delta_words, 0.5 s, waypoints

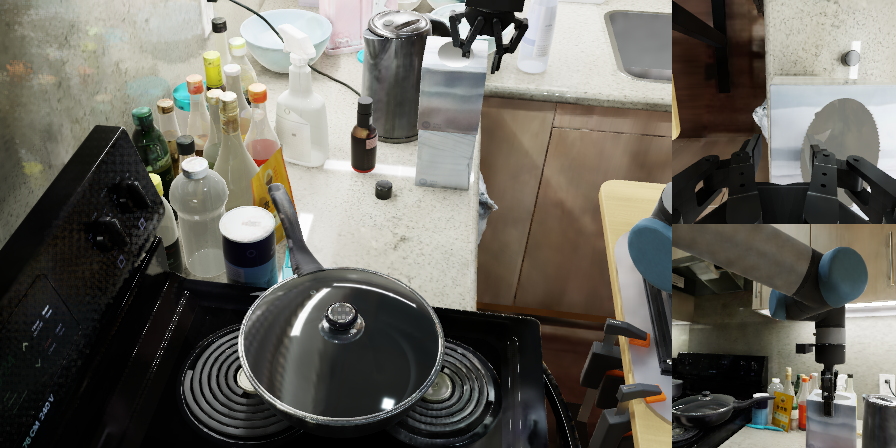R 256 614 1172, -4 100 0, -98 -4 17, 40. Camera 860, 0 65 76, 100 0 0

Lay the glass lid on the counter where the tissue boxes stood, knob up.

R left 11 up 46 near 26 open 24
